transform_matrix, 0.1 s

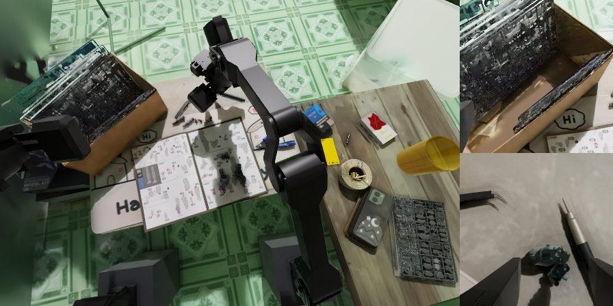R 547 -50 44, 32 29 -90, 65 -76 -1, 38. L 352 230 280, 75 2 -66, 2 -100 0, 86. Camera 177 -56 584, 29 -4 -96, -13 -99 0
right matrix: 0.683 0.655 0.322 0.547 0.587 -0.756 0.290 -0.050 0.434 -0.009 -0.901 0.044; gripper: 0.038
left matrix: 0.657 0.020 0.753 0.352 0.014 -1.000 0.015 0.230 0.753 0.000 -0.657 0.280; gripper: 0.086

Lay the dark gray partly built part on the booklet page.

right matrix: 0.705 0.627 0.331 0.551 0.562 -0.779 0.277 -0.042 0.432 -0.010 -0.902 0.037
left matrix: 0.656 0.020 0.754 0.352 0.013 -1.000 0.015 0.230 0.754 0.000 -0.656 0.280
